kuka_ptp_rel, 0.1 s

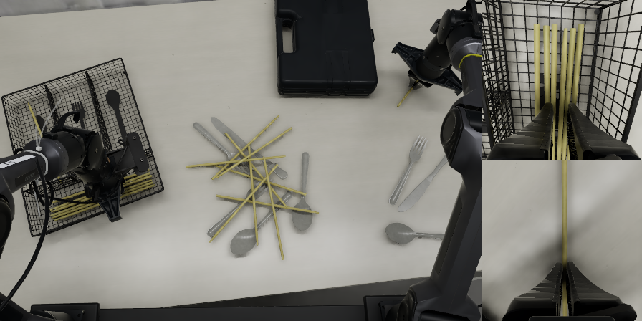R joints -12 145 -119 -1 62 28, 507 -422 13, 11 -5 -99, -65 -76 -3, 4. L joints -14 105 -45 -1 36 56, 265 230 22, 1 0 -100, -94 -34 -1, 14. Camera -2 0 849, 37 -3 -93, -3 -100 2

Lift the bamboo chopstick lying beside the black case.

R: PTP_REL {A1 0.00, A2 -0.13, A3 -0.10, A4 0.00, A5 0.22, A6 -0.01}
R: GRIP(0.0)
L: PTP_REL {A1 0.00, A2 -0.53, A3 -0.25, A4 0.01, A5 0.84, A6 -0.01}
L: GRIP(14.4)
